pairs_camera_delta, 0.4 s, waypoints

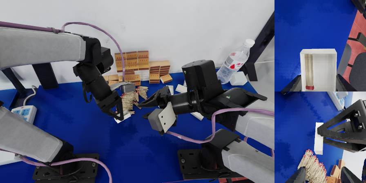R 22 59 436, -88 22 43, -37 -88 -30, 37. L -62 78 466, 48 80 36, 39 17 -90, 33. Camera 540, -2 -60 -80

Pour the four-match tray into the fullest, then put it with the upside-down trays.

R: position x=+2 y=+0 z=+6 rotation rx=-0.4 ry=+1.3 rz=+1.1 grip=-1 | L: position x=+3 y=+1 z=-8 rotation rx=-1.5 ry=+1.7 rz=-0.8 grip=-1
